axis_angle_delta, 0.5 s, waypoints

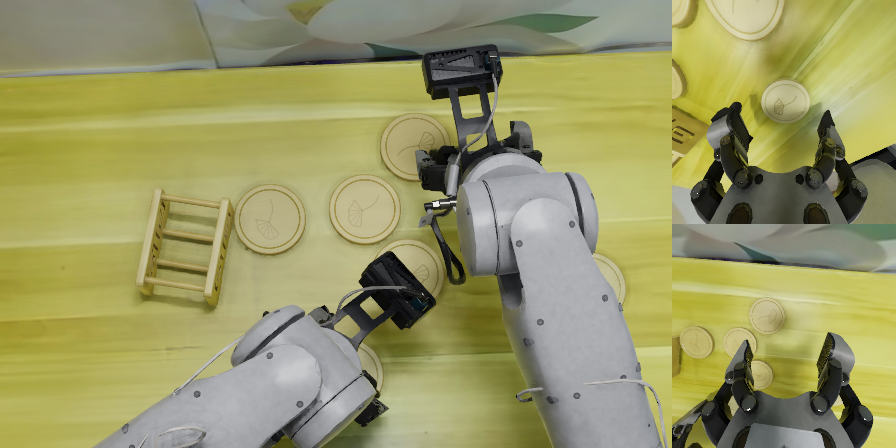R 541 -151 88, 51 6 -86, 11 -99 -1, 94. L 331 -18 38, 12 -14 -98, -77 -64 0, 95. Camera 223 -6 1163, 23 -1 -97, -4 -100 0

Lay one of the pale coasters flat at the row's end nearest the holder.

right position: -1.7 -1.8 1.0; rotation: 0.14 -0.75 0.65 1.4; gripper: 9.5
left position: 0.0 -0.2 0.1; rotation: 0.57 0.60 0.56 0.6
